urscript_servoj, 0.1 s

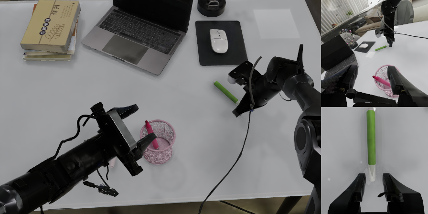R joints -9 120 -85 11 46 -46, 438 -320 17, 18 11 -98, 56 -83 1, 31. L joints -42 92 -46 27 -22 2, 310 -14 189, 62 -72 -31, -77 -47 -44, 55. Camera -5 -23 773, 52 -6 -85, -8 -100 1
servoj([-0.1554, 2.0883, -1.4779, 0.1997, 0.7952, -0.7979]) # right
rq_move(167) # right
servoj([-0.7259, 1.6072, -0.7992, 0.4669, -0.3807, 0.0407]) # left
rq_move(99) # left

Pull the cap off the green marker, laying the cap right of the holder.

servoj([-0.1478, 2.0987, -1.4715, 0.1997, 0.7805, -0.7972]) # right
rq_move(169) # right
servoj([-0.6582, 1.6851, -0.8747, 0.6082, -0.5092, 0.1954]) # left
rq_move(101) # left
